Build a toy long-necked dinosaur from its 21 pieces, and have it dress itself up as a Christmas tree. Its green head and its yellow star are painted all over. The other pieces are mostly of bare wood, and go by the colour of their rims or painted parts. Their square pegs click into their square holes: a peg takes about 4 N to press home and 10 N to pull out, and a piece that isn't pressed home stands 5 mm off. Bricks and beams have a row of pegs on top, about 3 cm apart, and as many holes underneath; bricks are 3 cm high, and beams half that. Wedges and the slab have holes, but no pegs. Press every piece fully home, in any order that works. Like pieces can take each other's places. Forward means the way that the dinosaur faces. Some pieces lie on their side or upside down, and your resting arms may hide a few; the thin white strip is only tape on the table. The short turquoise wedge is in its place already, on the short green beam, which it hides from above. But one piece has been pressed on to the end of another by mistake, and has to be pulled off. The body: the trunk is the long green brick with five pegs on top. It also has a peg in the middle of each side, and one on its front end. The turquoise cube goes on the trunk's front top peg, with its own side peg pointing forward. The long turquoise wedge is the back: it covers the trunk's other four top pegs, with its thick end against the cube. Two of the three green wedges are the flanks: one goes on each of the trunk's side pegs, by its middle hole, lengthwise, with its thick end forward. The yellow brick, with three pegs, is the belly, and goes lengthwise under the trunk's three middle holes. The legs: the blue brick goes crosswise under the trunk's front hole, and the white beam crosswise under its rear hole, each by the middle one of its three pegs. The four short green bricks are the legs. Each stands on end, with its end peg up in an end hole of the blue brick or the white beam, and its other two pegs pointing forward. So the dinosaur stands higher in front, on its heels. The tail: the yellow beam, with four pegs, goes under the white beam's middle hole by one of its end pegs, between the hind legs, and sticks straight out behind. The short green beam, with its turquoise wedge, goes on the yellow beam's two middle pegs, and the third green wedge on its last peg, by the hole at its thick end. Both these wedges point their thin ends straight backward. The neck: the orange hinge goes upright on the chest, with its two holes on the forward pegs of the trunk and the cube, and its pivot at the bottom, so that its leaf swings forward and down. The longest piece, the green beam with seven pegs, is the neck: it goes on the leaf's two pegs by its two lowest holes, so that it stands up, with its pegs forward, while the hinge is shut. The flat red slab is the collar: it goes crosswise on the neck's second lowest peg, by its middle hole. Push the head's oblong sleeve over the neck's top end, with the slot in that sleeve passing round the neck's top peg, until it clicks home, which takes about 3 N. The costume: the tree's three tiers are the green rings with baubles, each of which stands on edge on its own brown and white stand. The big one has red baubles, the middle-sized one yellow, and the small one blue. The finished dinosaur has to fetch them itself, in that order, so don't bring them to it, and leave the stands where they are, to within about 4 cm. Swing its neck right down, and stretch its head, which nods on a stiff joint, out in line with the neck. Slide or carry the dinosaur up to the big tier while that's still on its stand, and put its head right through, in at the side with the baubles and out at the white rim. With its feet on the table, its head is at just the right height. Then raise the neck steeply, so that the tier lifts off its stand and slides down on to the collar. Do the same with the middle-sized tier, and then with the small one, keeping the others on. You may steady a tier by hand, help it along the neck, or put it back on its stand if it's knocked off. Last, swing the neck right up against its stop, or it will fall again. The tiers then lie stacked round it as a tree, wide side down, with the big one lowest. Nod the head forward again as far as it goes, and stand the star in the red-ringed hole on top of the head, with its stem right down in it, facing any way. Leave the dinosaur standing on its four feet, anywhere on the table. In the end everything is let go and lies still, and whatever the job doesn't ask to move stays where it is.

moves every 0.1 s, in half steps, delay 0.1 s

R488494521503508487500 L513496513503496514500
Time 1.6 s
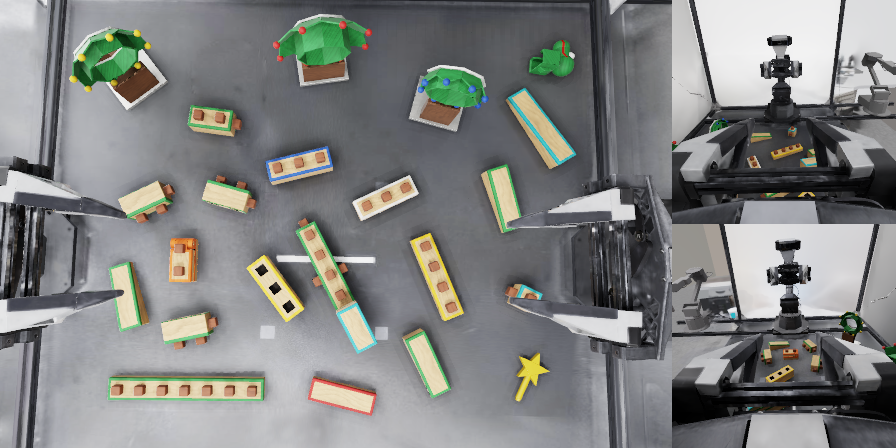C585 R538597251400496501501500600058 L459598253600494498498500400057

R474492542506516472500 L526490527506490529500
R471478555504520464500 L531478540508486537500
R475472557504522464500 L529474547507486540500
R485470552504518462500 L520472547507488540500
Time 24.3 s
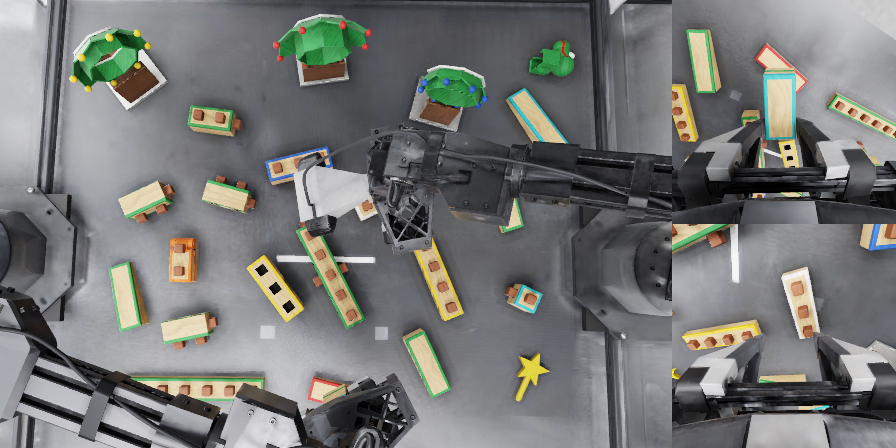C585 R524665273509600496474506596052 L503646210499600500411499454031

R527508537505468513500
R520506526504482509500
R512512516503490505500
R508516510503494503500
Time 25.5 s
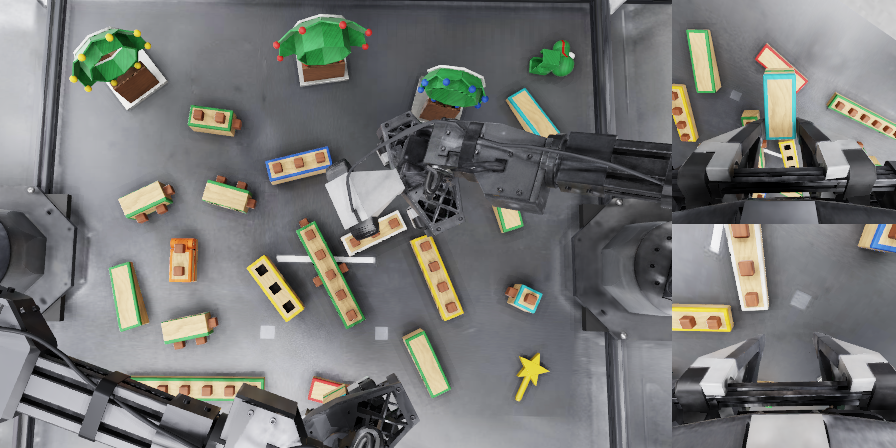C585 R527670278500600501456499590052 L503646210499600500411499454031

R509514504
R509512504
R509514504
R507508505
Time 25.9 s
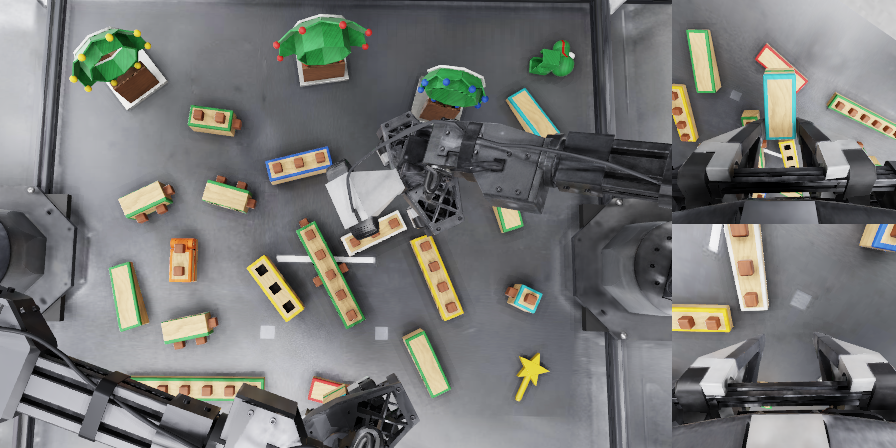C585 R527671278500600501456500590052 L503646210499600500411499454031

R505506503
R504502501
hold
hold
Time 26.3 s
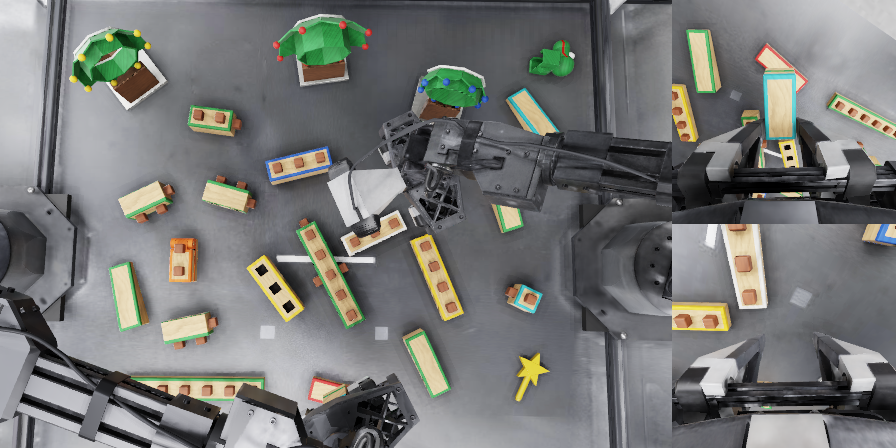C585 R528672279501600500456500590052 L503646210499600500411499454031

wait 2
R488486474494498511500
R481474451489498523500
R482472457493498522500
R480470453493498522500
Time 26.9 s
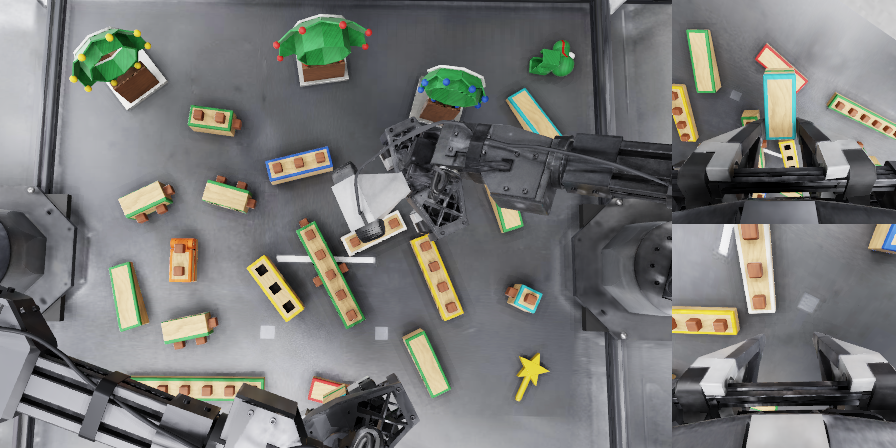C585 R527670274494600496456501590052 L503646210499600500411499454031

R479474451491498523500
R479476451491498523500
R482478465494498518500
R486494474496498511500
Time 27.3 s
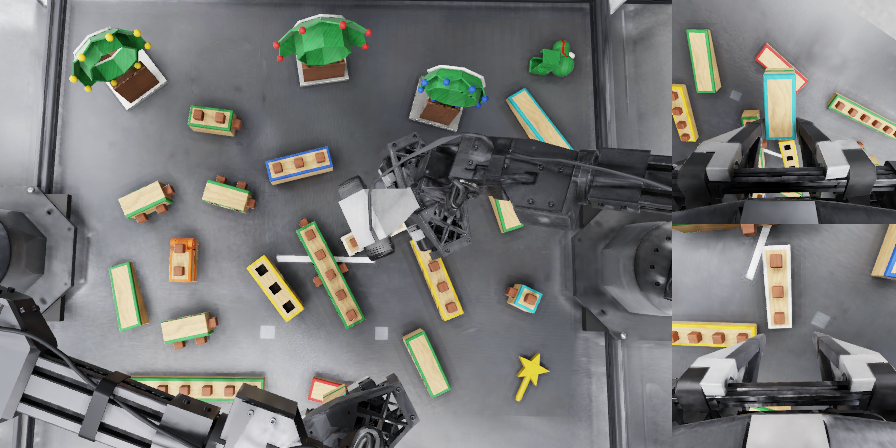C585 R524667268483598492456500590052 L503646210499600500411499454031

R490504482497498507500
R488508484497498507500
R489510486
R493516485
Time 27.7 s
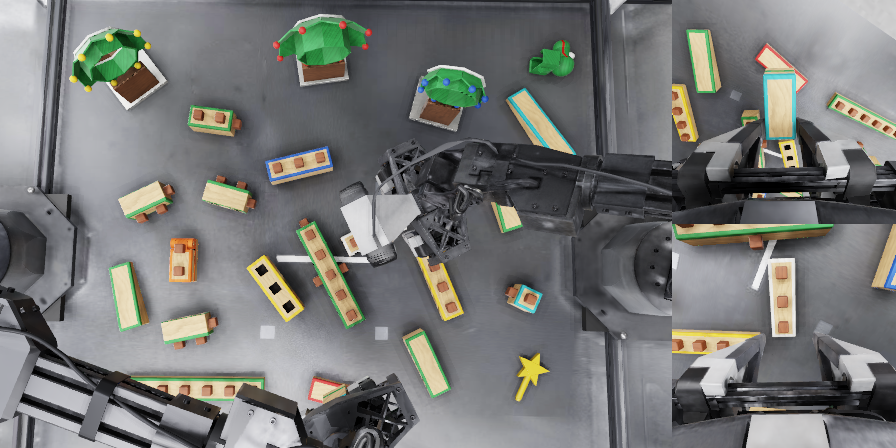C585 R522668267479597491455499590052 L503646210499600500411499454031

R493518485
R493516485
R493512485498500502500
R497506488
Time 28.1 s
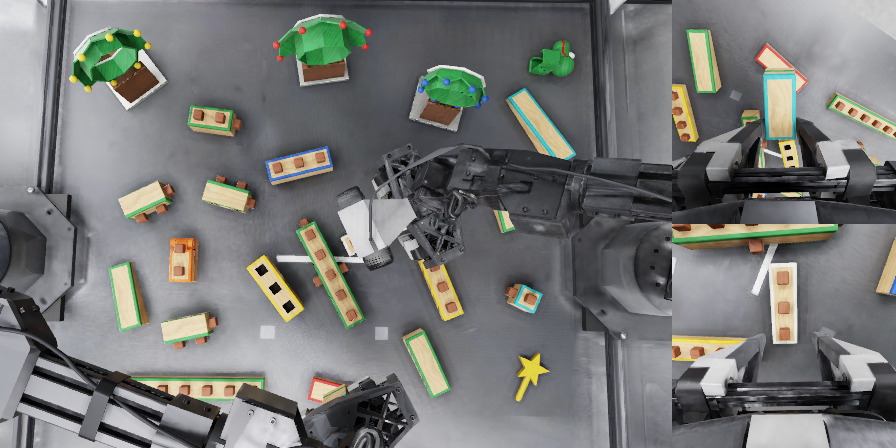C585 R522670266479597491455499589052 L503646210499600500411499454031

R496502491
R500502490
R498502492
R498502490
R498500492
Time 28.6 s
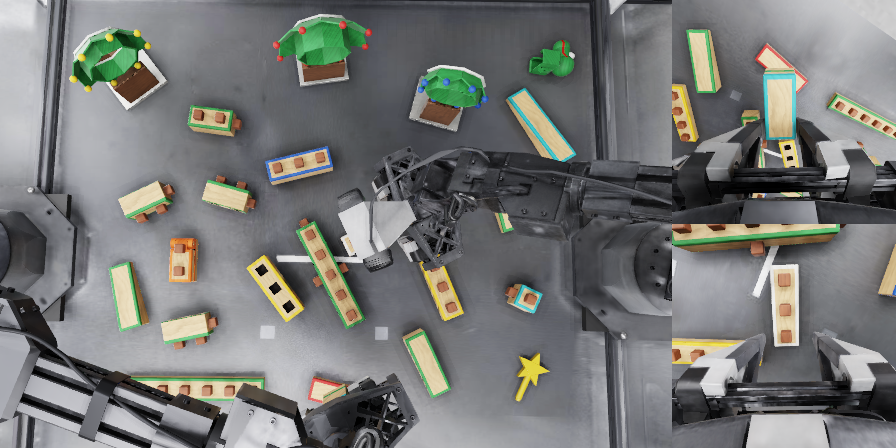C585 R521671265478597490456499590052 L503646210499600500411499454031

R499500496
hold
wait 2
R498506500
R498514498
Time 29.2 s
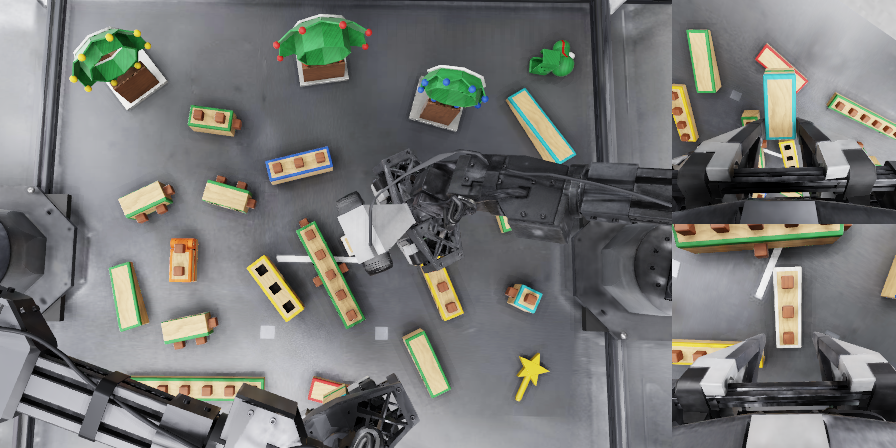C585 R521671264478597490455499589052 L503646210499600500411499454031

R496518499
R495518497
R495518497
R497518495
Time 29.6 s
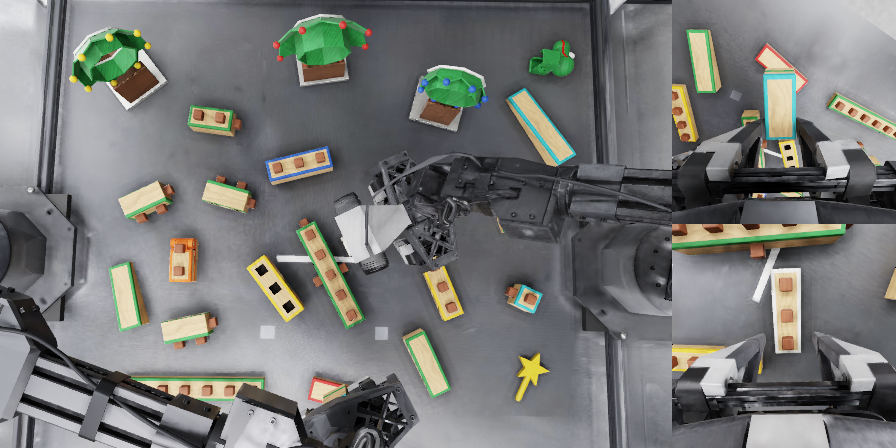C585 R520674264478597490456499590052 L503646210499600500411499454031

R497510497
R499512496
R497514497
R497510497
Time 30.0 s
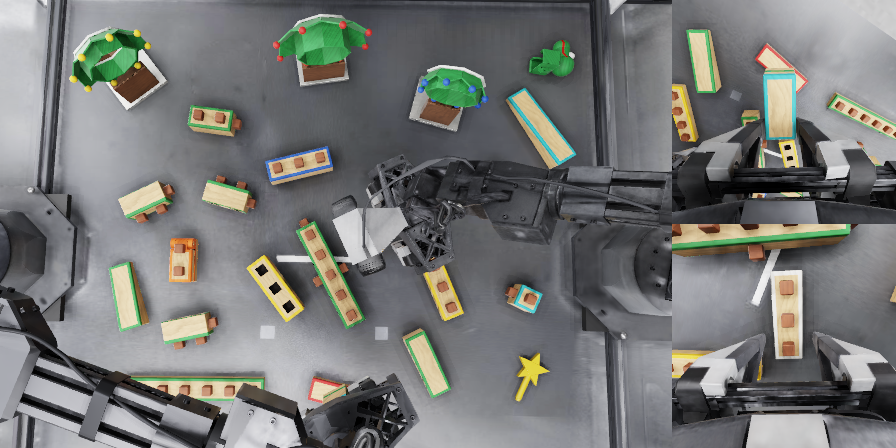C585 R520676264478597490456499590052 L503646210499600500411499454031

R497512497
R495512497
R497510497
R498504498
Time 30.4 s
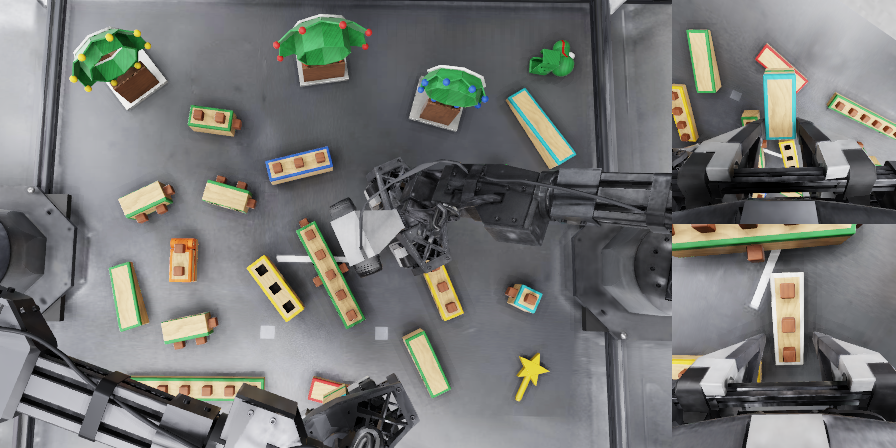C585 R519679263478597490456499590052 L503646210499600500411499454031

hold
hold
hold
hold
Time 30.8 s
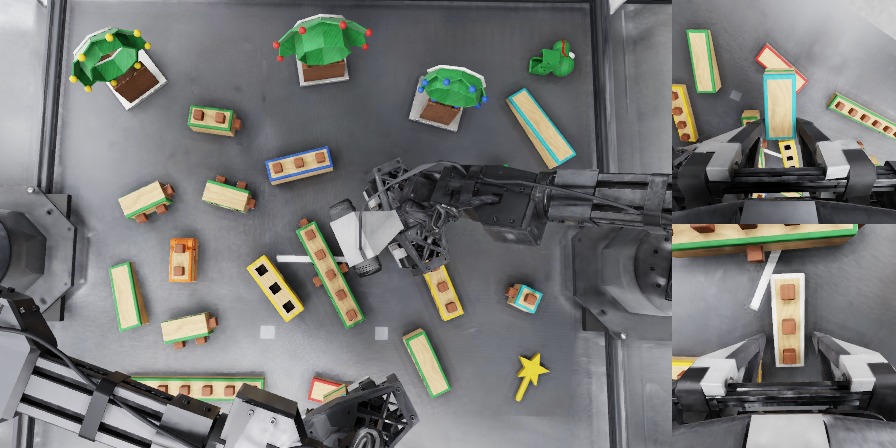C585 R519679263478597490456499590052 L503646210499600500411499454031

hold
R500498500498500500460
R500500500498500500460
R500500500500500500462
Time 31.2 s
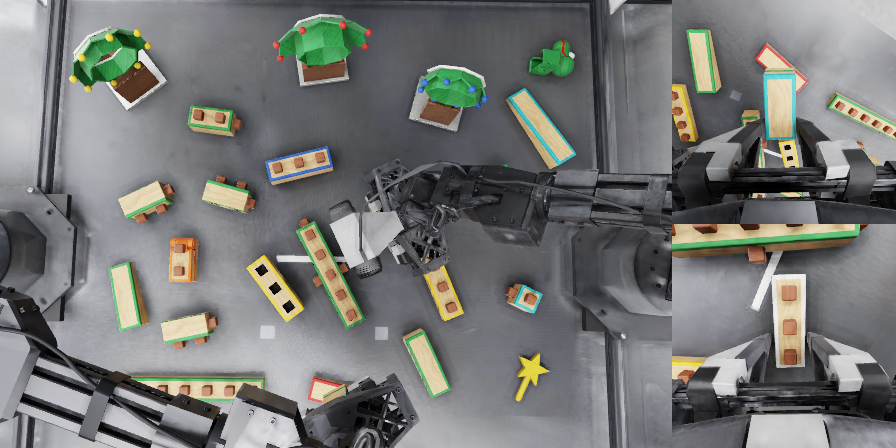C585 R519679263478597489455499589031 L503646210499600500411499454031

R501500504500500500470
R500500502500500500470
R500500502500500500470
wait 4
R500474500
R502448500
